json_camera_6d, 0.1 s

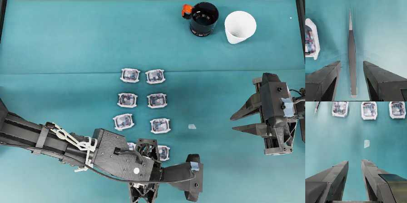R 179 46 652, -70 24 67, -6 -96 28, 12. L -17 177 739, 1 28 96, -8 96 -28, 26. Camera 783, -1 -28 -96
{"right": {"position": [0.179, 0.046, 0.652], "rotation": [-0.712, -0.159, -0.684, -0.060, -0.957, 0.285], "gripper": 0.012}, "left": {"position": [-0.017, 0.177, 0.739], "rotation": [0.997, 0.073, -0.036, -0.081, 0.958, -0.276], "gripper": 0.026}}

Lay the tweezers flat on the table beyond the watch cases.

{"right": {"position": [0.178, 0.046, 0.652], "rotation": [-0.711, -0.158, -0.686, -0.060, -0.957, 0.283], "gripper": 0.011}, "left": {"position": [-0.021, 0.180, 0.750], "rotation": [0.996, 0.088, -0.014, -0.089, 0.959, -0.270], "gripper": 0.026}}
